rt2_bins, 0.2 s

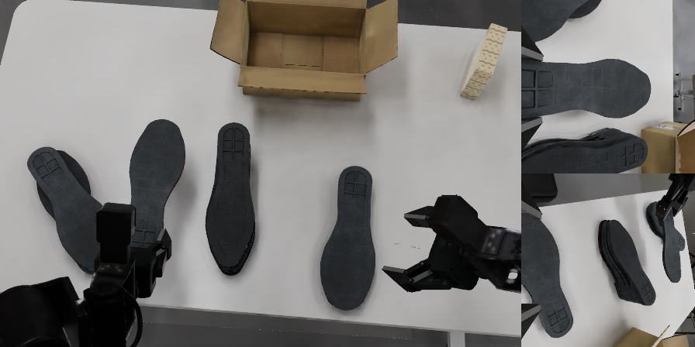R 409 -156 183, 20 67 -71, 96 -28 0, 79. L 381 228 118, 71 3 -70, 5 -100 0, 55. Camera 142 6 1094, 36 5 -93, 15 -99 0

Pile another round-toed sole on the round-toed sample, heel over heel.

0 127 149 130 128 128 147 63 129 113 130 128 128 100 191
